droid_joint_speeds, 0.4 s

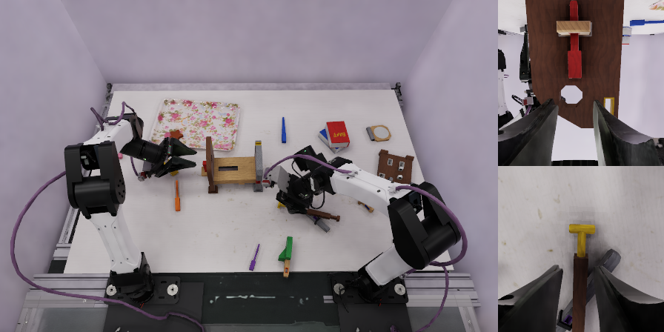R joints 32 89 52 -32 -21 -39, 236 -109 46, 10 47 -88, 97 -24 -3, 30. L joints 7 113 78 -63 52 -81, 350 192 122, 2 -79 -61, 100 3 0, 37. Camera -189 24 952, 53 -1 -85, 0 -100 0

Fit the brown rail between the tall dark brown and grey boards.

[0.02, 0.05, -0.04, 0.07, 0.01, 0.01, 0.65, 0.00, 0.00, 0.00, 0.00, 0.00, 0.00, 0.57]
